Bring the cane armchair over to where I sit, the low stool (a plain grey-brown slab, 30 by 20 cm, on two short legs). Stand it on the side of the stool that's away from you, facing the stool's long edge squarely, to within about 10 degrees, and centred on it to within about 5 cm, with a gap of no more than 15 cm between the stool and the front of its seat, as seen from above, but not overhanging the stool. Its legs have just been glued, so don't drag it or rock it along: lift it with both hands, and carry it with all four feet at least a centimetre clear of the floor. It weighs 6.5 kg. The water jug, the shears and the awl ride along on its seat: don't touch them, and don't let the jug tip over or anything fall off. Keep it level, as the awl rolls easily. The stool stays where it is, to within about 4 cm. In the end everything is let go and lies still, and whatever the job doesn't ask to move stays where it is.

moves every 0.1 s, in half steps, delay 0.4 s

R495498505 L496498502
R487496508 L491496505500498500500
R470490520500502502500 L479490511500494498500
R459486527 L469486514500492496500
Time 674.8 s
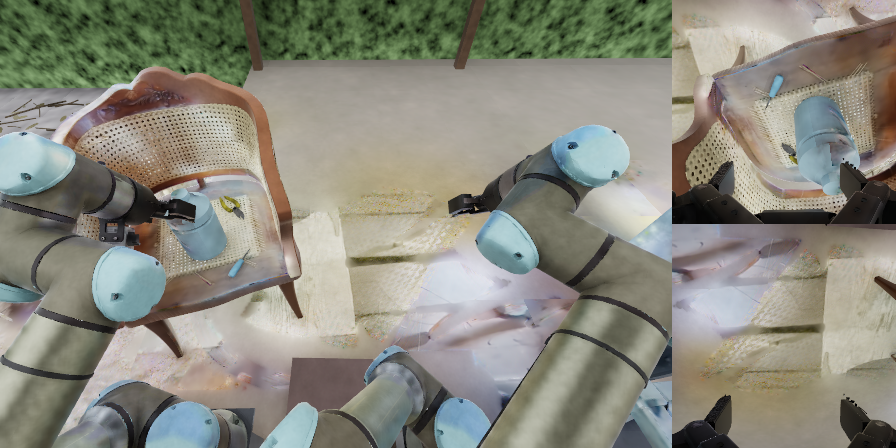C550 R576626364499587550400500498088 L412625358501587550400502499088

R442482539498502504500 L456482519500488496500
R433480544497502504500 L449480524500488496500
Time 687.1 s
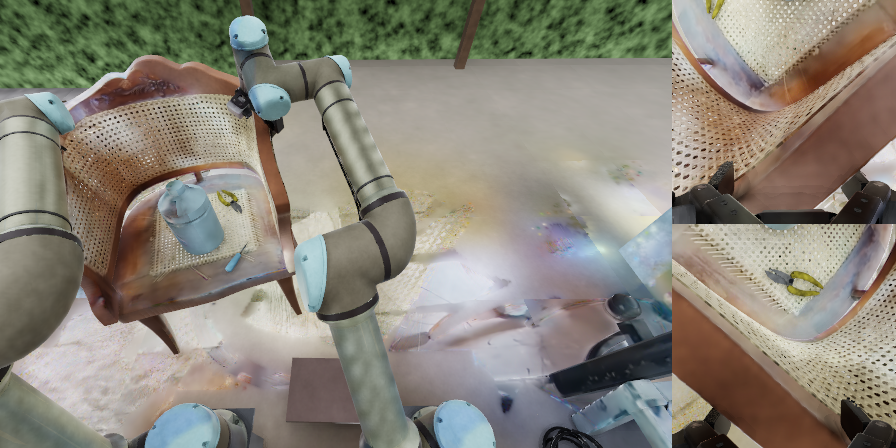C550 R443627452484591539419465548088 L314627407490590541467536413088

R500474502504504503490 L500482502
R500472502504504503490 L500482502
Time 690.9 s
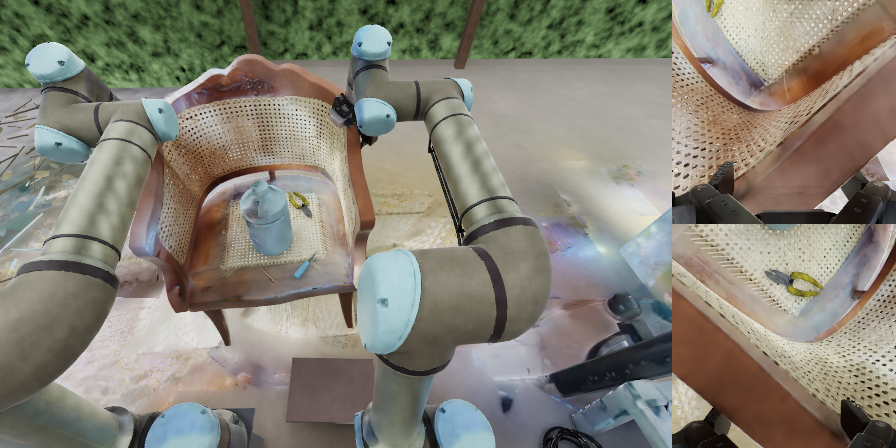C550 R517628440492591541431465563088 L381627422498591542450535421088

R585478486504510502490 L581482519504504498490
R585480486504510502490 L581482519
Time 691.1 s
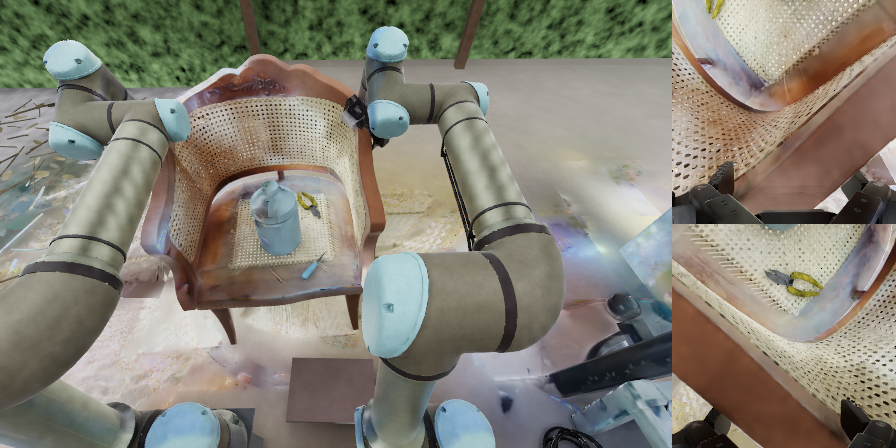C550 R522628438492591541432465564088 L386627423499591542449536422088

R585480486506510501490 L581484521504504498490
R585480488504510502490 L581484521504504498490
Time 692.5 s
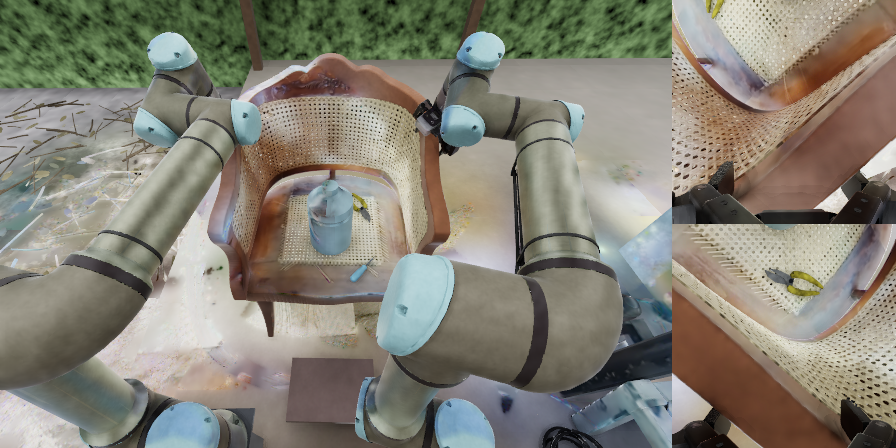C550 R565627431497591542439465572088 L428627431503591542440535428088

R502484502 L500482504
R502484502 L500482504
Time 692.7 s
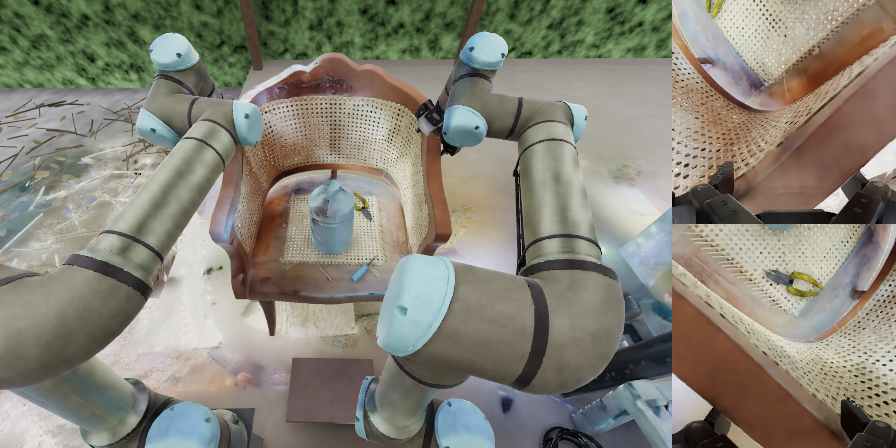C550 R566627431497591542440465572088 L429627432504590542440536429088

R502484502 L500482504
R502484502 L500484504
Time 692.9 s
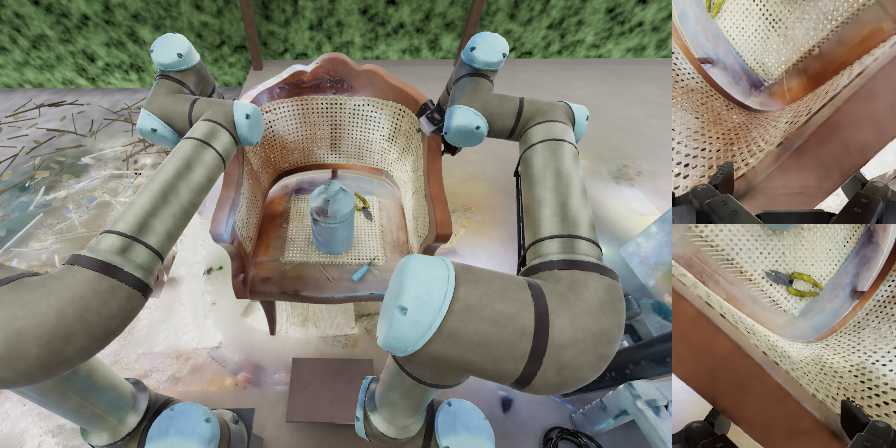C550 R566627431497591542440465572088 L429627432504591542440536429088

R502484502 L500484504
R502484502 L500484504
R502484502 L500482504
R502484502 L500482504
R502484502 L500482504
R502484502 L498484502
R502484502 L498484502
R502490502 L498490502
R502496502 L498494504
R502502502 L498500502
R502502502504504502490 L498502502
R502502502504504502490 L498502504
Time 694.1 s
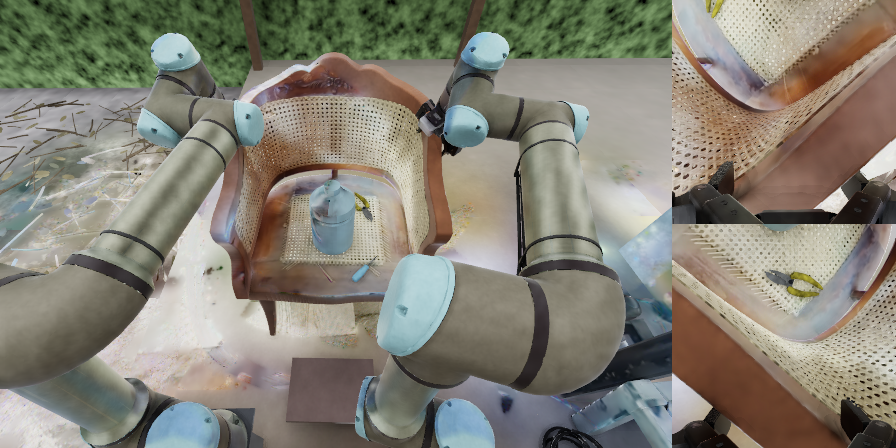C550 R566628431497591542440465572088 L429628432504591542440536429088

R502500502504504502490 L498500502
R502496502506504501490 L498494502
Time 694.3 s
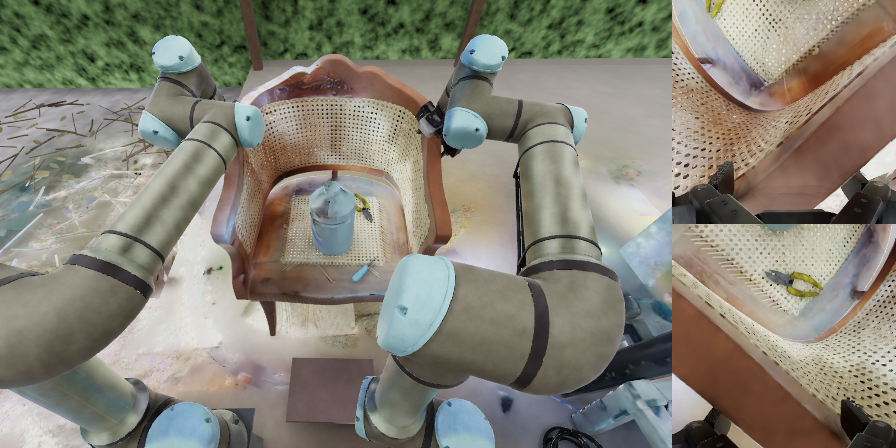C550 R566630431497591542440465572088 L429629432504591542440536429088

R502494502506504501490 L500494502
R502490502504504502490 L498490502
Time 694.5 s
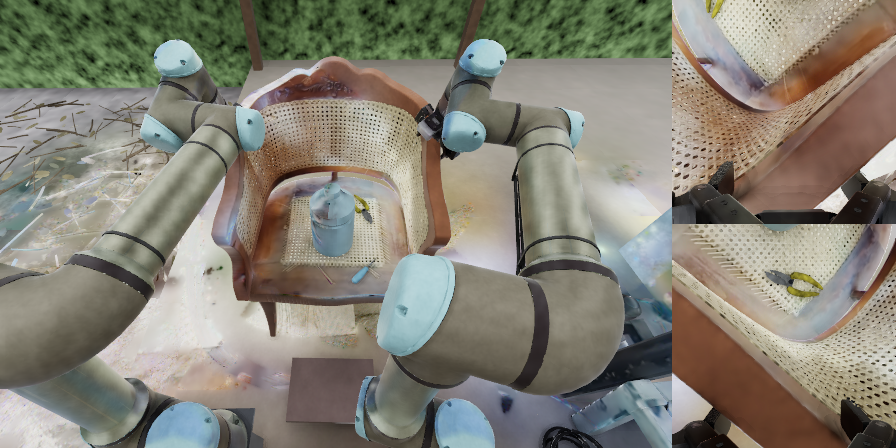C550 R566631431497591542440465572088 L429631432504591542440536428088

R502488504 L498490504
R500486502 L498488502
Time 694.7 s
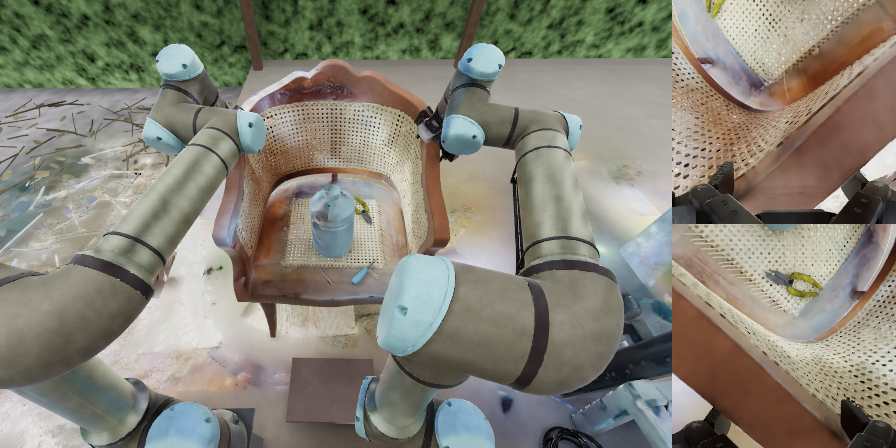C550 R566633431497591542440465572088 L429633432504591542440536429088

R500490502 L498490502
R500490502 L498490502
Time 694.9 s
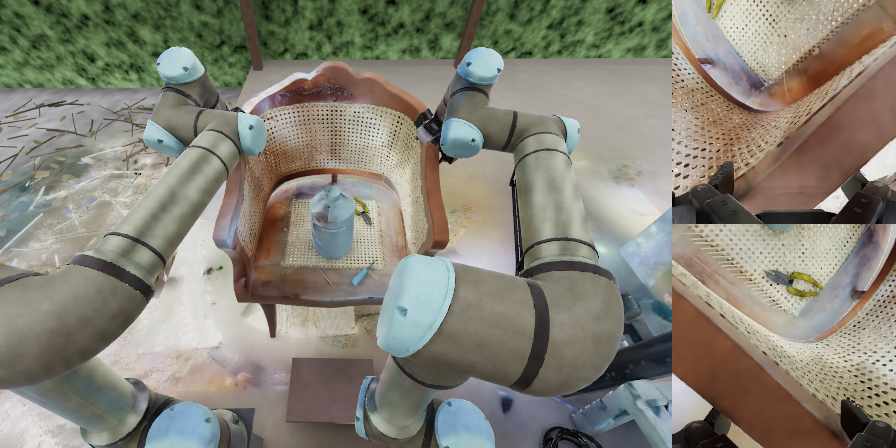C550 R566634431497591542440465572088 L429633432504591542440536429088

R500490502 L498490502
R502488504 L498488502502496498490
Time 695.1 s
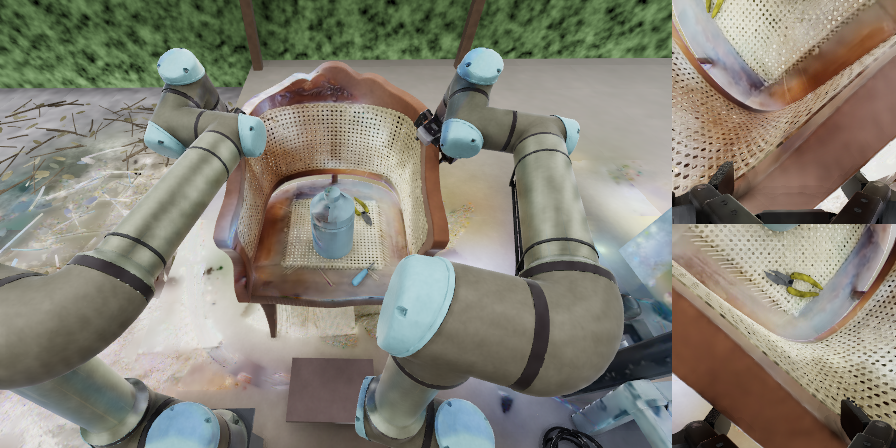C550 R566634431497591542440465572088 L429634432504591542440536429088

R500490502 L498488502
R502488502 L498488502
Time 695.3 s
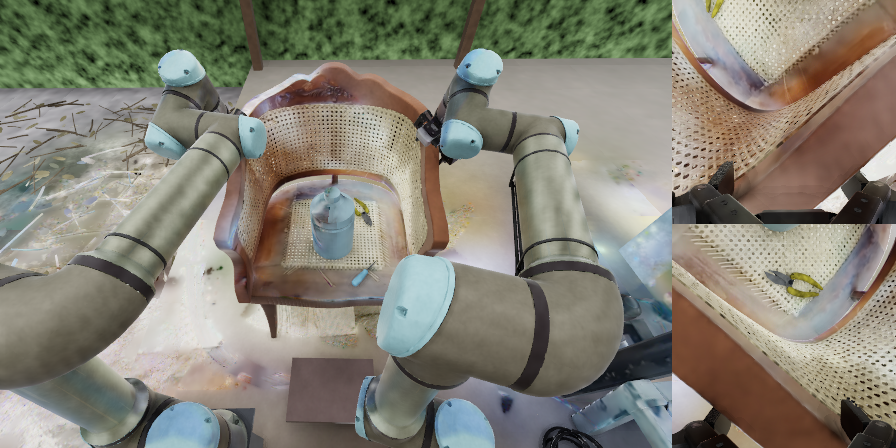C550 R566635431497591542440465572088 L429634432504591542440536429088

R502488502502504502490 L498492502
R502488502 L498492502
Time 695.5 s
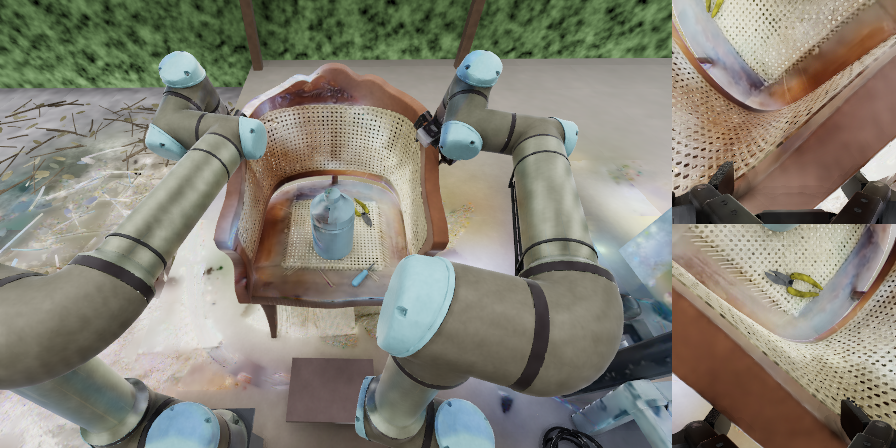C550 R566635431497591542440465572088 L429635432504591542440536429088

R500488502 L498492504
R502488502 L500490504
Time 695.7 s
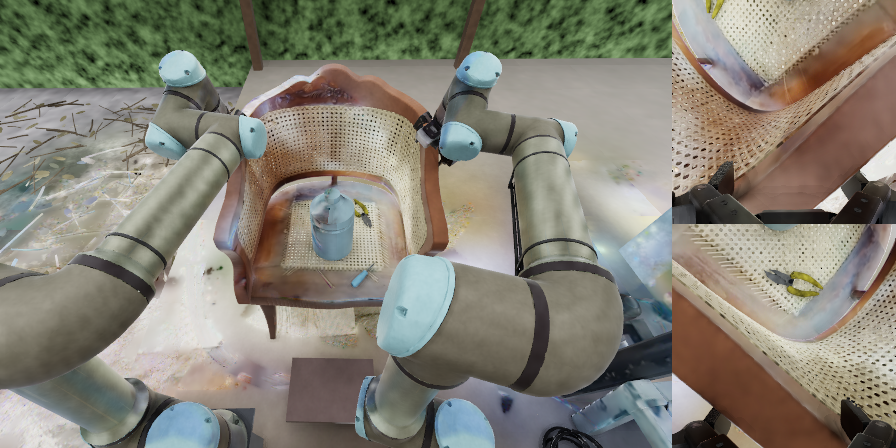C550 R566635430497591542440465572088 L429635432504591542440535428088

R502488502 L500490504
R502488502 L500490504
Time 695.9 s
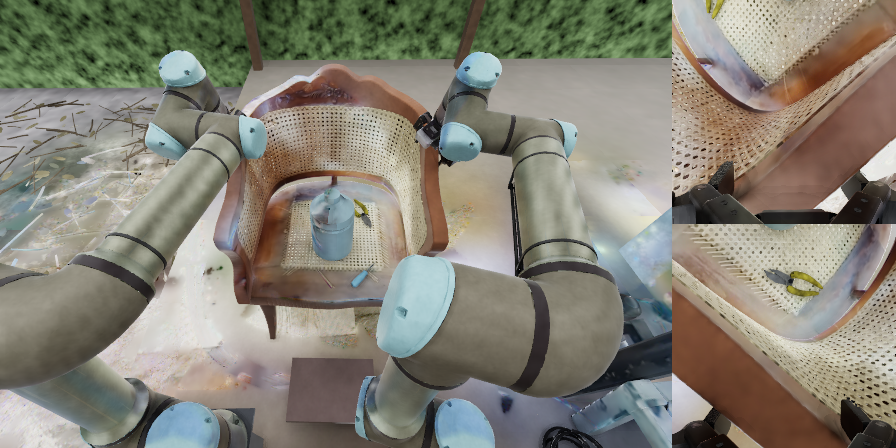C550 R566635431497591542440465572088 L429635431503591542440535428088

R502488502 L500490504
R502488502 L500490504
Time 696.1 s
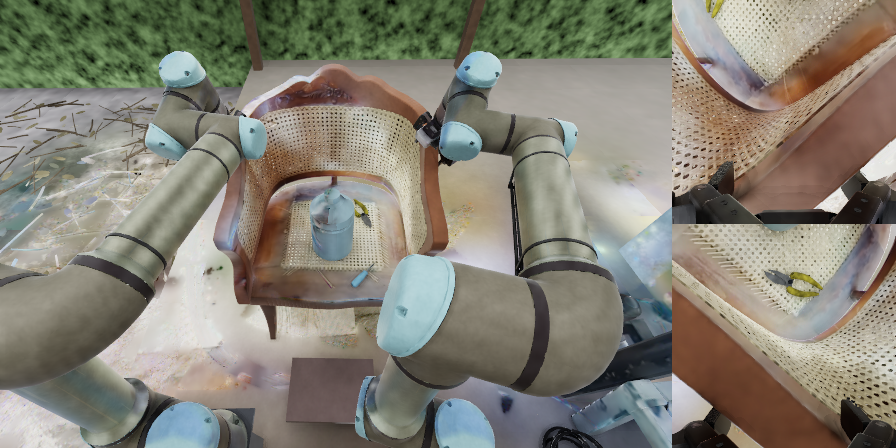C550 R566635431497591542440465572088 L429635431503591542440535428088

R502488502 L500490504
R502488502 L500490504
R502488502 L500490504
R502488502 L500490504
R502488502 L500490504
R502488502 L500490504
R500494500 L500494500
R498498500 L500498498
R498498500504498498490 L500498498502502500490
R498498500504492498490 L500496502502508504490
R498496502501486494490 L500496504503516506490
R498498500501482492484 L498498502501520510484
R498498500501482492504 L500500500501518508504
